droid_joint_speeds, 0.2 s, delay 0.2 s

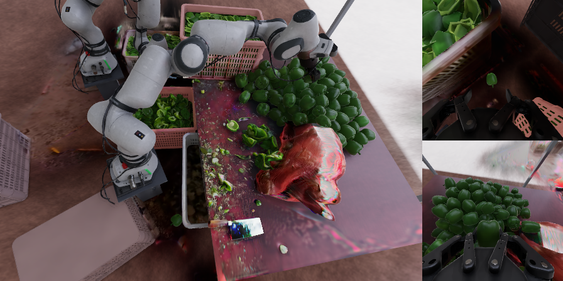R joints 31 58 -57 -61 44 134 -4, 894 -424 669, 55 -20 -81, -24 -97 7, 55. L joints -26 47 1 -144 -35 200 -21, 397 321 225, 17 16 -97, 50 -87 -5, 89. Camera 68 -814 1302, 29 38 -88, 88 -46 9

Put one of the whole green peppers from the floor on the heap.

[-0.09, 0.45, -0.18, 0.19, -0.07, 0.50, 0.41, 0.83, -0.06, 0.27, 0.01, 0.20, -0.02, 0.02, -0.06, 0.00]
